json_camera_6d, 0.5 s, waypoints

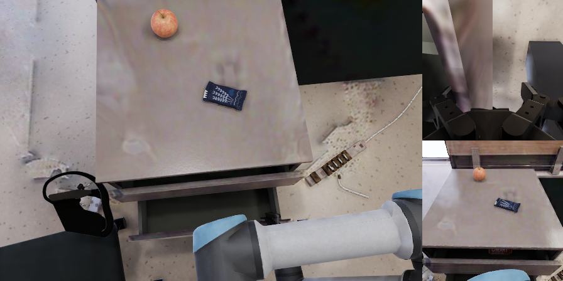R 191 334 1212, -42 16 89, 9 99 -13, 85. Camera 889, 0 -31 -95
{"arm": {"position": [0.191, 0.334, 1.212], "rotation": [0.904, -0.031, 0.427, 0.095, 0.987, -0.129], "gripper": 0.085}}

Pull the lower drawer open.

{"arm": {"position": [0.195, 0.370, 1.193], "rotation": [0.904, 0.030, 0.427, 0.095, 0.958, -0.270], "gripper": 0.085}}
